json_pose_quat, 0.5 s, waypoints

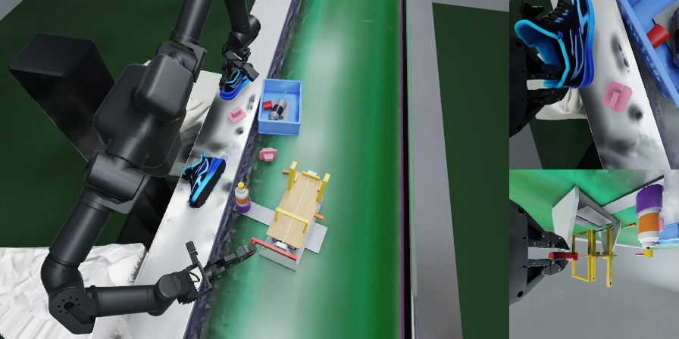R 354 -215 171, 72 69 0, -1 0 100, 20. L 25 536 139, -37 1 -93, -31 -94 12, 18. Camera 441 -513 1197, -13 50 -86, 97 24 -1
{"right": {"position": [0.354, -0.215, 0.171], "rotation": [0.281, 0.277, 0.650, 0.650], "gripper": 0.020}, "left": {"position": [0.025, 0.536, 0.139], "rotation": [0.028, 0.968, -0.166, -0.189], "gripper": 0.018}}

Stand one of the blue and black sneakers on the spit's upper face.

{"right": {"gripper": 0.000}, "left": {"position": [0.115, 0.433, 0.243], "rotation": [-0.020, 0.885, -0.417, -0.208], "gripper": 0.000}}
